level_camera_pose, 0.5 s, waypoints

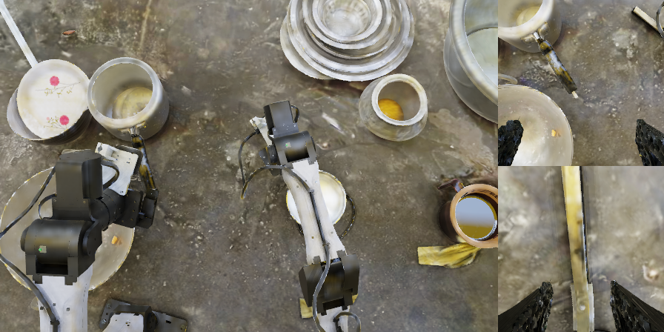R 84 1023 274, 3 97 23, 84 -15 52, 48. L -219 794 145, 14 88 44, 96 -2 -27, 94. Camera 1095, 0 97 23, 100 0 0
R521756318503597523584485552048 L445698286514588544596498473094

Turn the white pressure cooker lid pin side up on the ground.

R521758318505598521583484553047
